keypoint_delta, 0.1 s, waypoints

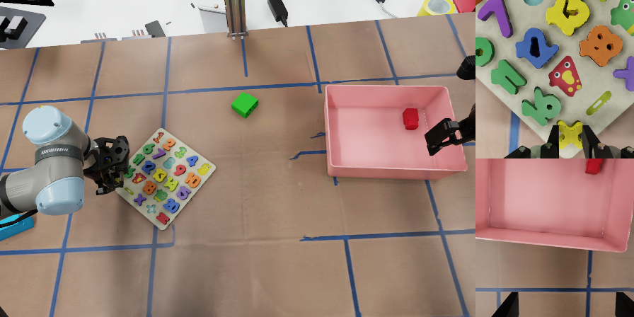R 380 557 254, 0 100 0, 100 0 4, 87. L -389 786 292, 0 100 1, 14 1 -99, 24. Camera 808, -6 91 41, 100 6 0

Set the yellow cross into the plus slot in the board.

R500500500495500500504501501 L500502500497500524503500476
